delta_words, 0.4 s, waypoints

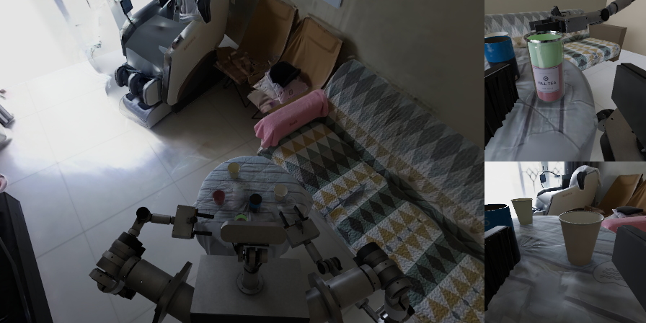R 249 1233 543, -40 8 91, 92 2 40, 72. L -130 1204 462, 98 19 -5, -5 0 -100, 72. Camera 1333, 1 83 56, 100 -2 0

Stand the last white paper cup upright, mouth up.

R left 4 up 28 near 95 tipaway 0 L up 2 away 1 tipright 1 open 1
